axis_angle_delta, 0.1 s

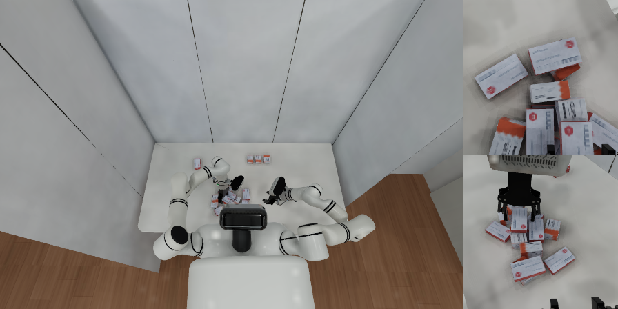R 290 -150 158, 26 48 -84, 88 -47 1, 44. L 323 86 70, -13 0 -99, -87 47 11, 59. Camera -159 16 1396, 50 2 -87, -1 -100 -2

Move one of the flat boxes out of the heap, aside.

right position: 0.0 0.0 0.0; gripper: 4.6
left position: -0.3 -0.2 -0.9; rotation: -0.37 0.11 0.92 0.2; gripper: 5.6
